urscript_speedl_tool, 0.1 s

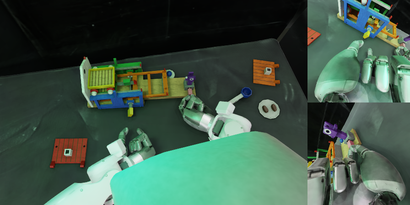R 136 775 378, -8 21 97, 100 6 7, 0, tips -37 -92 190, -39 -96 191, -25 -78 97, -5 -81 92, 14 -86 82. L -71 744 239, -16 24 96, 92 38 5, 29, tips -47 76 195, -46 114 196, -27 76 99, -5 78 94, 13 84 84. Camera 799, 0 91 42, 100 0 0

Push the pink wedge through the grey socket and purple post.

speedl(in_tool([0.000, 0.000, 0.000, 0.00, 0.00, 0.00]), a=5) # right
rq_move(255) # right
set_thumb([0.000, 0.000, 0.000]) # right
set_index([0.000, 0.000, 0.000]) # right
set_middle([0.000, 0.000, 0.000]) # right
set_ring([0.000, 0.000, 0.000]) # right
set_little([0.000, 0.000, 0.000]) # right
speedl(in_tool([-0.004, 0.003, 0.236, 0.00, 0.00, 0.00]), a=5) # left
rq_move(179) # left
set_thumb([0.000, 0.000, 0.000]) # left
set_index([0.000, 0.000, 0.000]) # left
set_middle([0.000, 0.000, 0.000]) # left
set_ring([0.000, 0.000, 0.000]) # left
set_little([0.000, 0.000, 0.000]) # left
